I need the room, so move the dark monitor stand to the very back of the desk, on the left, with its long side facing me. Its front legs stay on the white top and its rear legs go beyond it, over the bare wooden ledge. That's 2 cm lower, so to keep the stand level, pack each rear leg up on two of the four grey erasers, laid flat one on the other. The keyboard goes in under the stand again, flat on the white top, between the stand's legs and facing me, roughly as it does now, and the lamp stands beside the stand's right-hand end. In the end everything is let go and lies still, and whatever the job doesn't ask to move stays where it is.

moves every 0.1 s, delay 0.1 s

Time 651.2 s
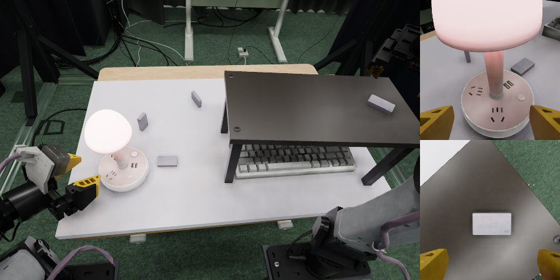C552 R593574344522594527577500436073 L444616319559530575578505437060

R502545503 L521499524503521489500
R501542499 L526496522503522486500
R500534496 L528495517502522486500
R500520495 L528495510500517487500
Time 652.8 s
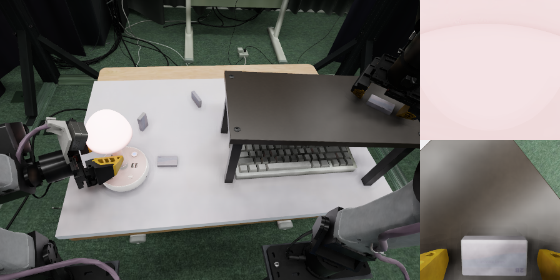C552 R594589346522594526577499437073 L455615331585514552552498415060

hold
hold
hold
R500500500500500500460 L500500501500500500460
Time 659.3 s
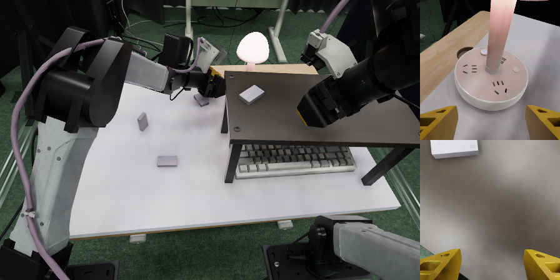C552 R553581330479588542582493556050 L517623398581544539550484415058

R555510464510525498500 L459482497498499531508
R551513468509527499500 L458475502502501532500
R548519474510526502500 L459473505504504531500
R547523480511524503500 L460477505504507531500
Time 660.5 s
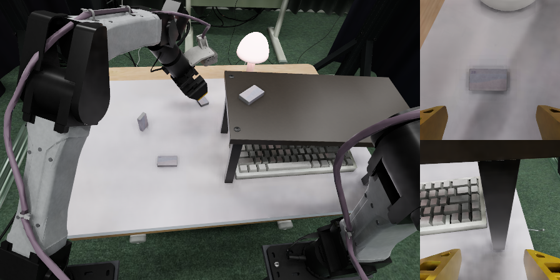C552 R606613317499551586600503500050 L496623391542587525552500414071

R502487504510499496500
R502490501506500497500
R502493500504501499500
R503494499503502499500
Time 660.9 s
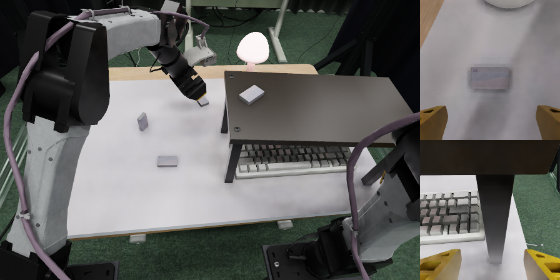C552 R607611319498544590600500502050 L496623391542587525551500414071

R502495499
R501497500
R501498500
hold
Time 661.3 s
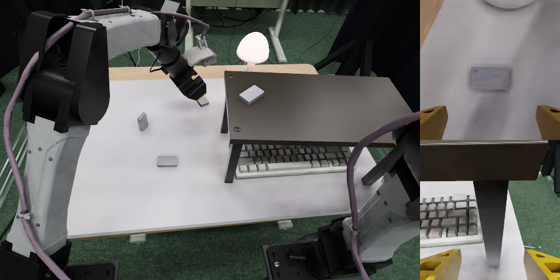C552 R607610319499541591600500501050 L496623391542587525551500414071

hold
hold
hold
hold
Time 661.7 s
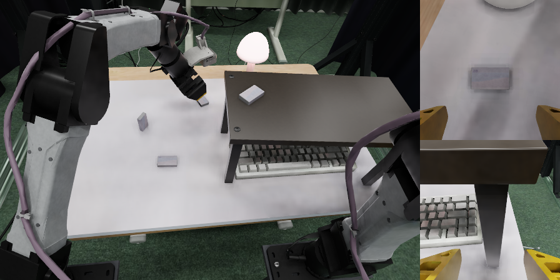C552 R607610319500541591600499501050 L496623391542587526551500414071

hold
L503507502
L506514505
L510528507499502500500
L514538508499503500500
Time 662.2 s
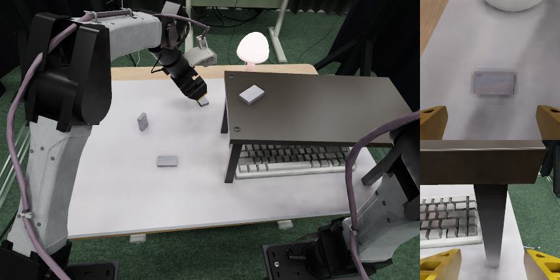C552 R607610319500541591600500501050 L496625393542587527551501414071

L515536506499503500500
L513530502498502501500
L511513499
L510507497
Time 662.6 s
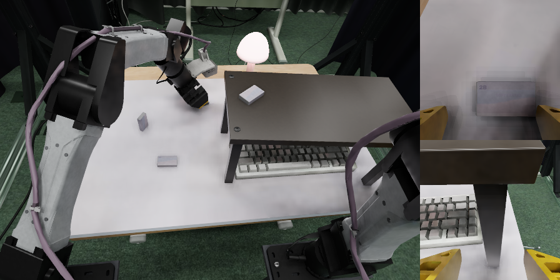C552 R607610319500541591600500501050 L498636397542587526551501414071

L508507494
L508507494
L508507494
L508507494
L508507494
L506507495
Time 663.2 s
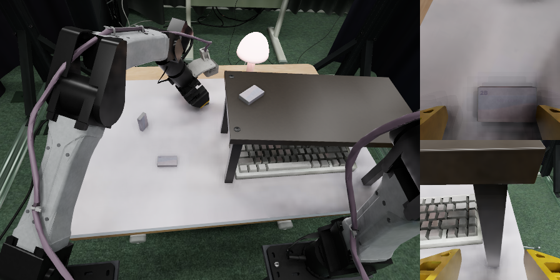C552 R607610319500541591600500501050 L499636397543586526551501414071

L503507496
L499502498
L496497501
L496497501
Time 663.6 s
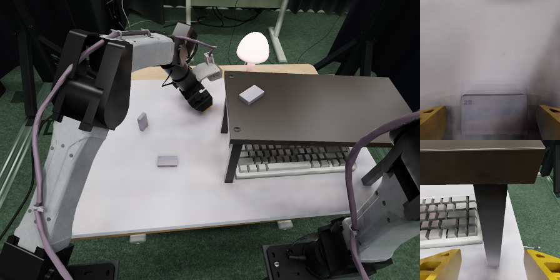C552 R607610319500541591600500501050 L501638396542587524549500413071

L496497501
L496497501
L496497501
L497497500
L498497500
L499497500
L499497500
L499497500
L499497500
L499498500
L499498500
L499498500
L499498500
L499498500500500499460
L499498500500500499460
L500498500500500499460
L500498500500500499460
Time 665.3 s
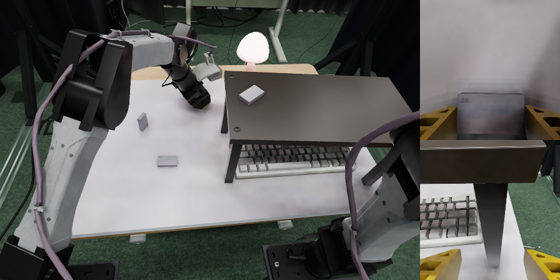C552 R607610319500541591600500501050 L501638396542587524549500413050

L500498500500500499460
L500498500501500499460
L500488500
L500477499
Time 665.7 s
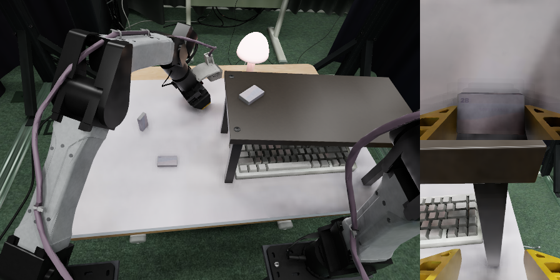C552 R607610319500541591600500501050 L501638395542587524549500413050

L482469506500493499490
L466462518502485498490
L445463530505476499490
L431470533505470500490
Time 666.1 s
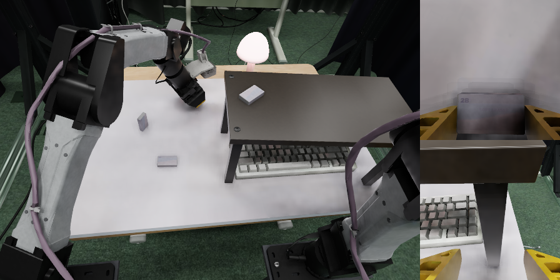C552 R607610319500541591600500501050 L491633397539588526559497419050

L425481531503467501490
L424491528502466502490
L425495528502465502490
L425494527502465501490
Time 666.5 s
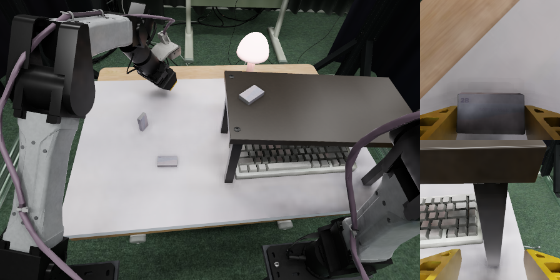C552 R607610319500541591600500501050 L469630405528588537581499441050

L424494529503464500490
L423495532504463499490
L424500535505463498490
L424512534504464498490
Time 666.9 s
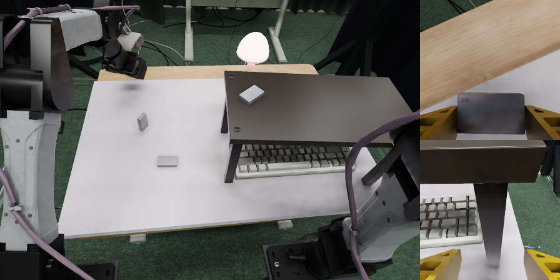C552 R607610319500541591600500501050 L444628412513587547597499475050

L432530526500470500490
L440538520498475503490
L462536513498484503490
L480530509499491503490
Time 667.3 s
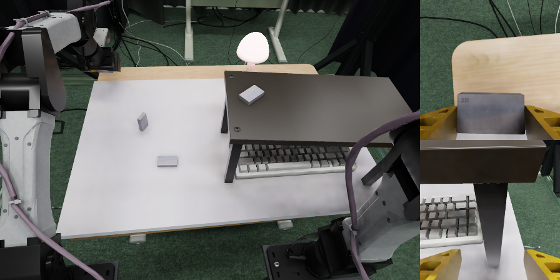C552 R607610319500541591600500501050 L422634420499587549600498505050

L493525508500496503490
L497523509502498503490
L498520507
L499520502
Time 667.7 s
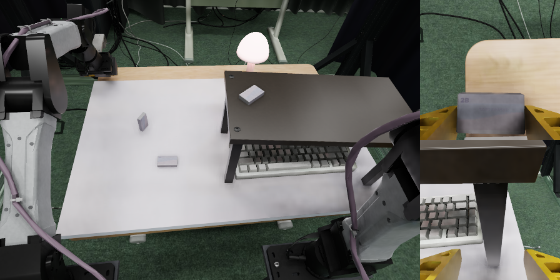C552 R607610319500541591600500501050 L419638422496586551599499510050

L500522498497499501490
L500521499497499501490
L500519498497500501490
L501513499
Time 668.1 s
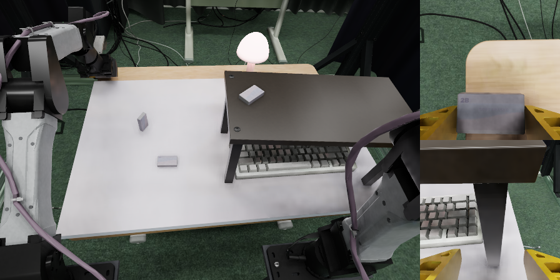C552 R607610319500541591600500501050 L419641421495586550599500511050

L501502501
L500499502
L500499501
hold
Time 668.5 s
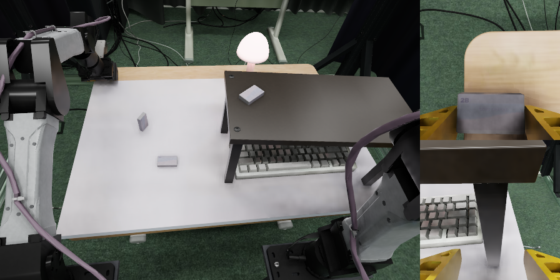C552 R607610319500541591600500501050 L418643421494587549599500511050

hold
hold
L500498501
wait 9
L500499501500500500514
L500499501500500500512
L500499501500500500510
hold
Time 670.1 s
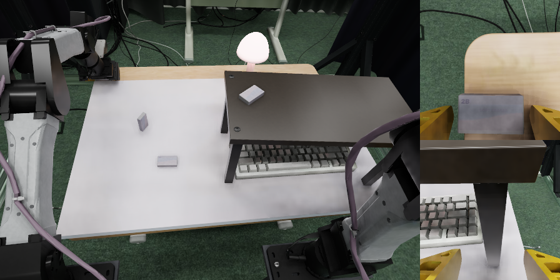C552 R607610319500541591600500501050 L418643422494587549599500511061

hold
hold
L501492497
L501482495
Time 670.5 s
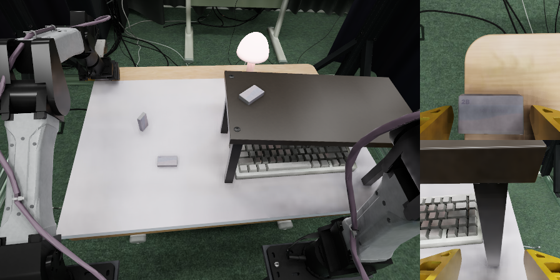C552 R607610319500541591600500501050 L418643421494587549599500511061

L508467484498495498500
L516453473496490495500
L530447457492480490489
L542449448490473487489
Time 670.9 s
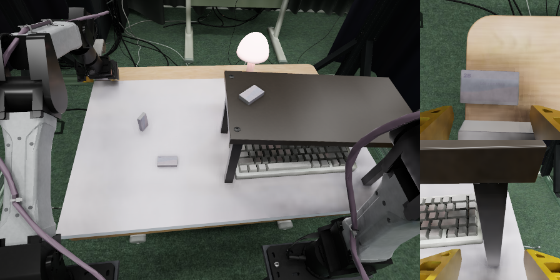C552 R607610319500541591600500501050 L420639415495591541599498516058

L549456445490467485495
L549460443490463484500
L546463441488460485500
L546464441487458485500
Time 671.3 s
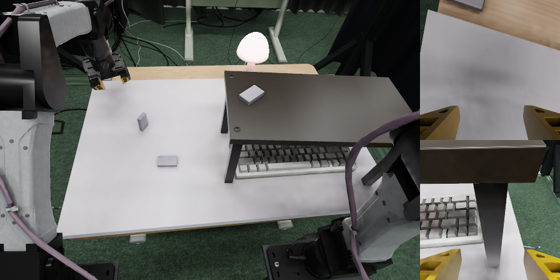C552 R607610319500541591600500501050 L436629396498597523590492544051

L547466441487458487500
L549467440486458488500
L547469444487460490500
L544470448487462492500
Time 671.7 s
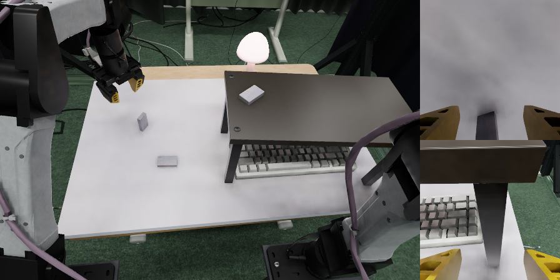C552 R607610319500541591600500501050 L451621377501600504567496574051

L529478465492472494500
L515484481497481496500
L506489489500489498500
L502489490500493498500
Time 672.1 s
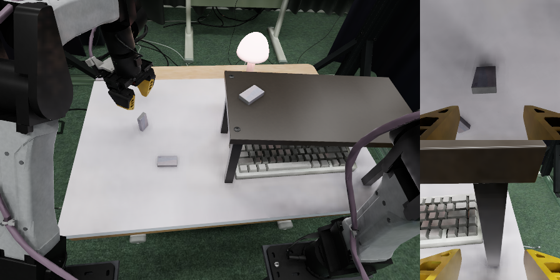C552 R607610319500541591600500501050 L460617368505600495547501588051

L501489491501495498500
L501488492501497498500
L501489495
L501493497
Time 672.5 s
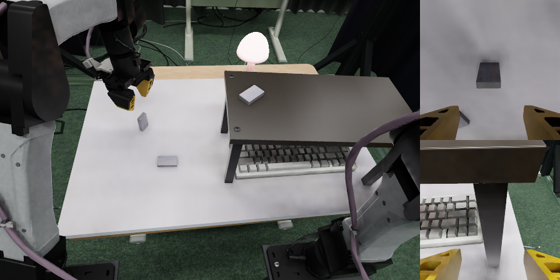C552 R607610319500541591600500501050 L460615367507600496543501590051

L500499497
L500502497
hold
hold
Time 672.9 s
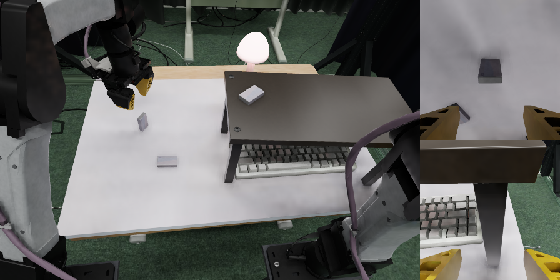C552 R607610319500541591600500501050 L460614366507600496542501591051

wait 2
L500507500
L501515500
L502530499
L503540500500501500500
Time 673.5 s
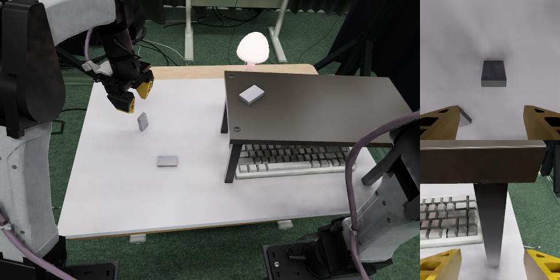C552 R607610319500541591600500501050 L460618365507600496542501591051

L503538498
L504533498
L504523498
L503516498
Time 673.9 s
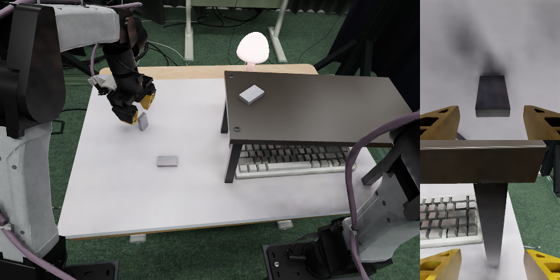C552 R607610319500541591600500501050 L460627365507600497542499591051

L502512499
L502511500
L502511500
L502511501
